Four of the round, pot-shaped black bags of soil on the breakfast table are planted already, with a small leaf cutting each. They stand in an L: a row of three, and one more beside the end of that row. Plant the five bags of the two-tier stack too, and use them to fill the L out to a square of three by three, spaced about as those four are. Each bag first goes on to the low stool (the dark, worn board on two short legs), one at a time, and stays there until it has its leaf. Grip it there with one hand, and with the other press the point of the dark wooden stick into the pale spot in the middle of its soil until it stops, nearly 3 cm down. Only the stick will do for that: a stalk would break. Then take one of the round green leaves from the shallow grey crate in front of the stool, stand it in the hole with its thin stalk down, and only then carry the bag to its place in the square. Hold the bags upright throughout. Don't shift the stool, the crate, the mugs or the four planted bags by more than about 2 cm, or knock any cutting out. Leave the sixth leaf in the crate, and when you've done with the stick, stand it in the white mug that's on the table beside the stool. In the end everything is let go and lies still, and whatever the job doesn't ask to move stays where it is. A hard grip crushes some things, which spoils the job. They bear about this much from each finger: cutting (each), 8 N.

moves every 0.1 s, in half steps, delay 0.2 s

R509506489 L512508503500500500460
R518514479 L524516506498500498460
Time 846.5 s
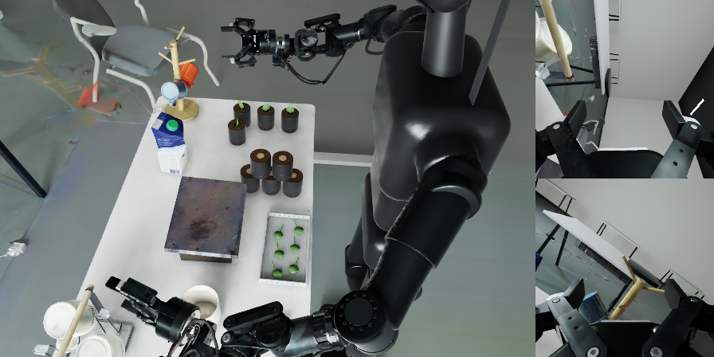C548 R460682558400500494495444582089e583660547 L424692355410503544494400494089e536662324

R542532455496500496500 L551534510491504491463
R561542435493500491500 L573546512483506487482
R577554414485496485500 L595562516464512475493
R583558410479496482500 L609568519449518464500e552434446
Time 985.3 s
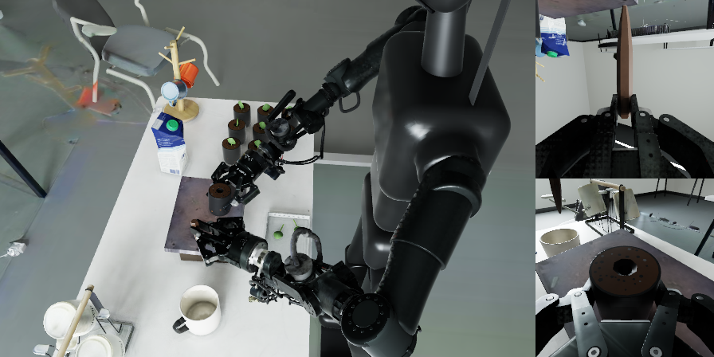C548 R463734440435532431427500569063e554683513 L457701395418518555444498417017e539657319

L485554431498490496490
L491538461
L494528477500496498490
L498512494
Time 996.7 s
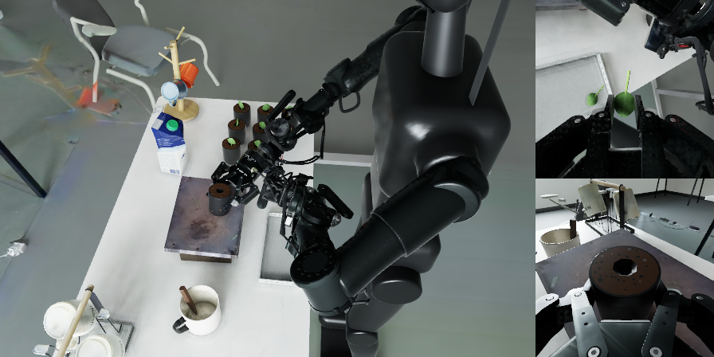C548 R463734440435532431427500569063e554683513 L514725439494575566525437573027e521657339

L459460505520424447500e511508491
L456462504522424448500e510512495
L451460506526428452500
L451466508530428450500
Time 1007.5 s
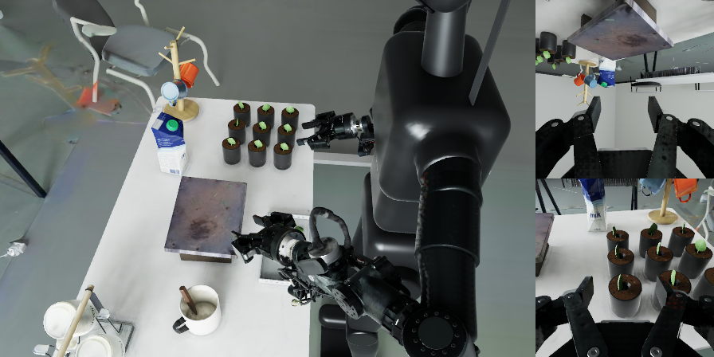C548 R522730506413543524526500597072e635673503 L485699397444549566425502434060e555646309

hold
hold
hold
hold
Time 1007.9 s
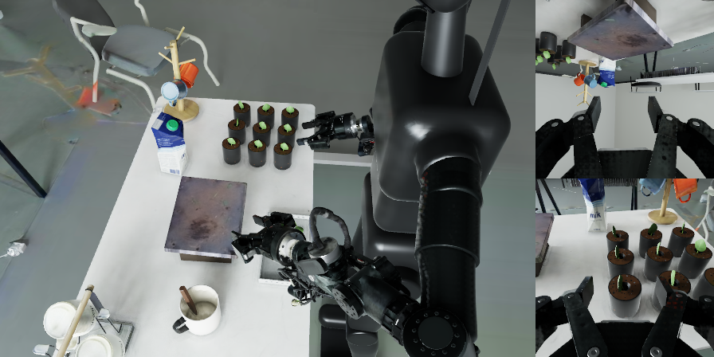C548 R523730506413543524526500597072e635673503 L485699397444549566425502434060e555646309

hold
hold
hold
hold
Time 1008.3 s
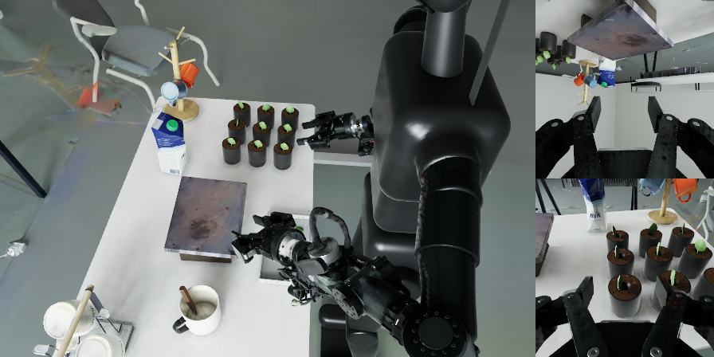C548 R523729506413543524526500597072e635673503 L485699397444549566425502434060e555646309

hold
hold
hold
hold
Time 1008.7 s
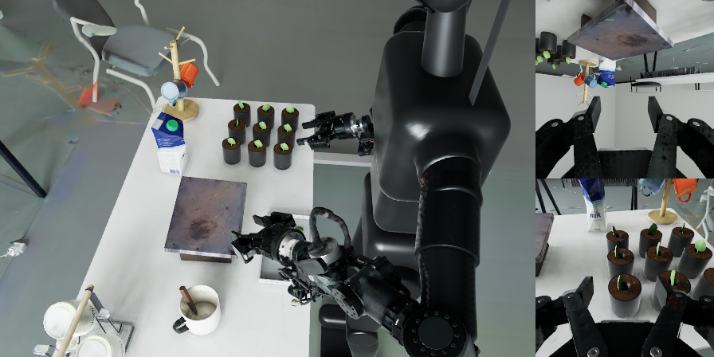C548 R523729506413543524526500597072e635673503 L485699397444549566425502434060e555646309

done
